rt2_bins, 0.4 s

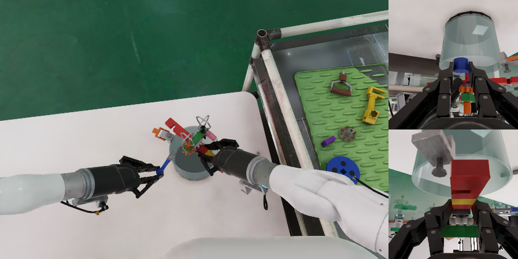R 546 -25 164, 46 53 -71, -75 66 1, 26. L 475 105 171, 32 -60 -73, 87 49 -2, 21. Camera 235 -3 1037, 40 1 -92, 2 -100 0

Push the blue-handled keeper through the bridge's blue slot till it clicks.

0 128 128 128 128 128 128 255 133 114 124 122 122 101 255
